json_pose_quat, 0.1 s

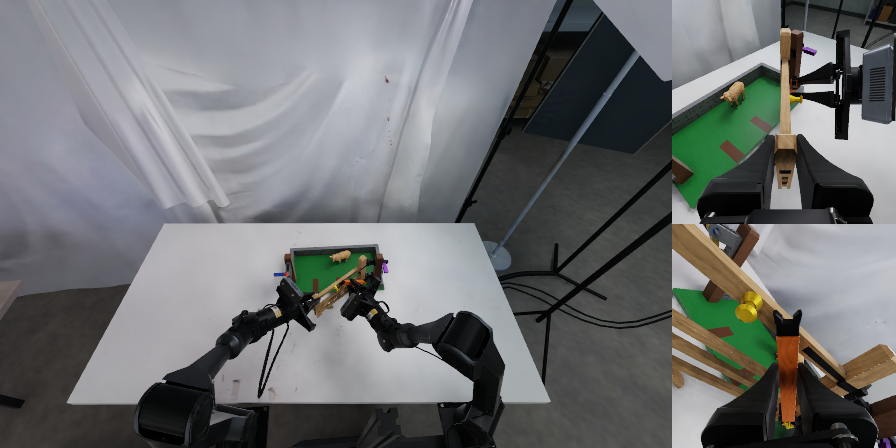R 369 -8 137, 87 43 -24, 46 -56 69, 15. L 299 114 182, 56 -69 -46, -77 -63 0, 18. Camera -99 50 967, 66 -1 -75, -2 -100 -1
{"right": {"position": [0.369, -0.008, 0.137], "rotation": [0.100, 0.640, 0.457, 0.610], "gripper": 0.015}, "left": {"position": [0.299, 0.114, 0.182], "rotation": [0.221, 0.771, -0.367, 0.471], "gripper": 0.018}}

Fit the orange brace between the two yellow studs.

{"right": {"position": [0.367, -0.008, 0.135], "rotation": [0.112, 0.629, 0.460, 0.616], "gripper": 0.000}, "left": {"gripper": 0.000}}
